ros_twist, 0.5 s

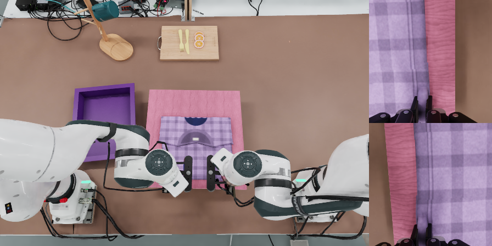R 14 -137 114, 0 0 -100, 100 -4 0, 12. L 21 100 115, 0 1 -100, -100 5 0, 12. Camera -87 23 1038, 35 1 -94, -1 -100 -1

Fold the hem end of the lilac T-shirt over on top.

right_twist: {linear: {x: 0.061, y: -0.003, z: 0.157}, angular: {x: 0.00, y: 0.37, z: -0.01}}
right_gripper: {position: 0.000}
left_twist: {linear: {x: 0.057, y: -0.001, z: 0.153}, angular: {x: -0.02, y: 0.38, z: 0.02}}
left_gripper: {position: 0.000}
